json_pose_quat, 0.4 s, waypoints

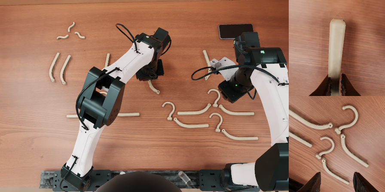R 269 -245 170, 0 0 -100, 57 -82 0, 38. L 386 17 27, -3 1 -100, 14 -99 -1, 11. Camera 13 11 930, 31 3 -95, 0 -100 -3
{"right": {"position": [0.269, -0.245, 0.170], "rotation": [0.001, -0.954, -0.300, 0.001], "gripper": 0.038}, "left": {"position": [0.386, 0.017, 0.027], "rotation": [0.006, -0.998, -0.068, 0.012], "gripper": 0.011}}

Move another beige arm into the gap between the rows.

{"right": {"gripper": 0.039}, "left": {"position": [0.392, 0.014, 0.032], "rotation": [-0.004, -0.997, -0.082, 0.003], "gripper": 0.000}}
